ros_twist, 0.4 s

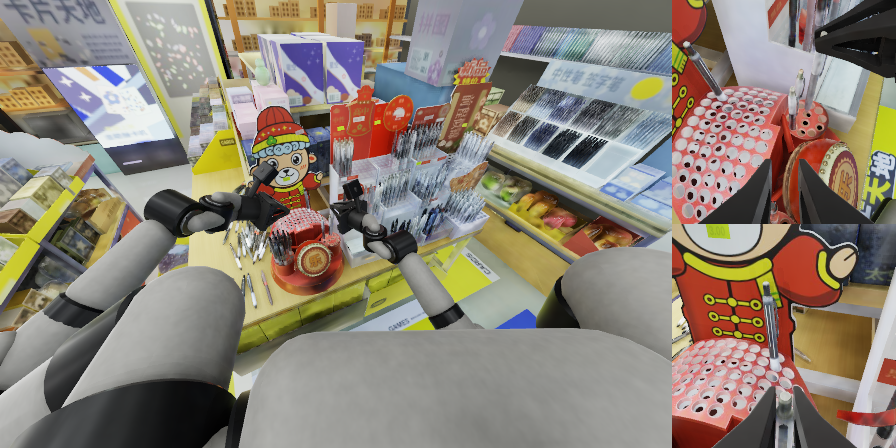R 559 52 257, 75 63 -19, 64 -76 -1, 9. L 490 185 303, 57 -60 -56, -73 -68 0, 14. Base. Camera 64 63 676, 71 -3 -71, -2 -100 2

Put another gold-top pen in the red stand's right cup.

right_twist: {linear: {x: 0.000, y: -0.005, z: -0.025}, angular: {x: 0.01, y: 0.00, z: 0.01}}
right_gripper: {position: 0.000}
left_twist: {linear: {x: 0.000, y: 0.000, z: 0.000}, angular: {x: 0.00, y: 0.00, z: 0.00}}
left_gripper: {position: 0.015}
cmd_vel: {linear: {x: 0.000, y: 0.000}, angular: {z: 0.000}}
